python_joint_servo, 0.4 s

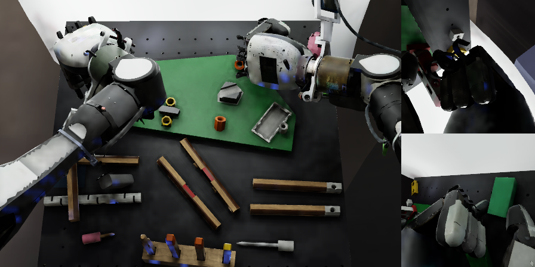R joints -32 -98 132 -77 56 -59, 651 -155 23, 35 -4 -94, -13 -99 -1, 27, tips 40 97 66, 43 44 72, 23 74 2, 36 73 -13, 47 71 -29. L joints 17 -99 105 64 72 -31, 587 140 45, 28 -25 -93, 65 76 -1, 21, tips 35 -95 75, 32 -46 78, 25 -73 17, 41 -70 5, 56 -67 -8. Camera 153 -24 854, 38 1 -93, -4 -100 -3
right.servo_j([-0.567, -1.704, 2.299, -1.343, 0.984, -1.027])
right.gripper.move(0.027)
right.move_thumb(0.040, 0.097, 0.066)
right.move_index(0.043, 0.044, 0.072)
right.move_middle(0.023, 0.074, 0.002)
right.move_ring(0.036, 0.073, -0.013)
right.move_little(0.047, 0.071, -0.029)
left.servo_j([0.290, -1.726, 1.841, 1.123, 1.253, -0.538])
left.gripper.move(0.021)
left.move_thumb(0.035, -0.095, 0.075)
left.move_index(0.032, -0.046, 0.078)
left.move_middle(0.025, -0.073, 0.017)
left.move_ring(0.041, -0.070, 0.005)
left.move_little(0.056, -0.067, -0.008)

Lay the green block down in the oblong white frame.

right.servo_j([-0.540, -1.664, 2.238, -1.372, 0.957, -1.006])
right.gripper.move(0.000)
left.servo_j([0.262, -1.707, 1.816, 1.126, 1.269, -0.524])
left.gripper.move(0.028)
left.move_thumb(0.035, -0.096, 0.076)
